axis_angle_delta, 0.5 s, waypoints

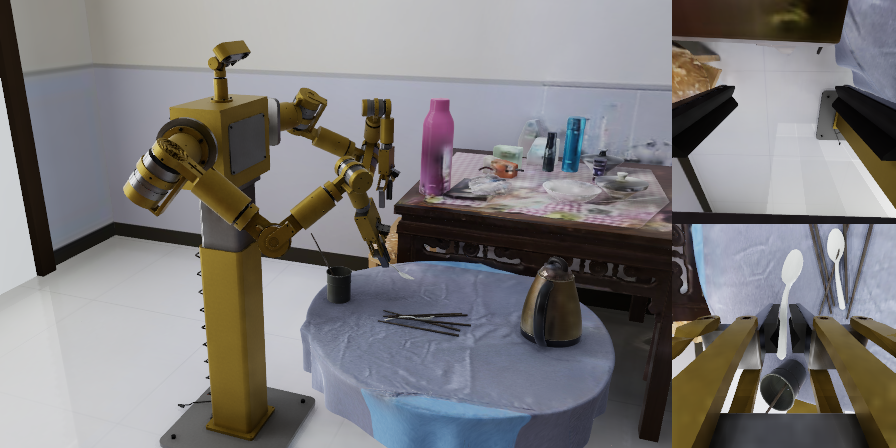R 494 -16 179, 18 45 -87, 11 -89 -44, 10. L 350 492 182, 1 0 -100, 1 -100 0, 91. Camera 945 -1673 920, -32 88 -34, 94 35 0

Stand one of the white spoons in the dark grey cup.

right position: -11.3 3.1 5.0; rotation: 0.17 0.83 -0.53 41.0; gripper: 0.0
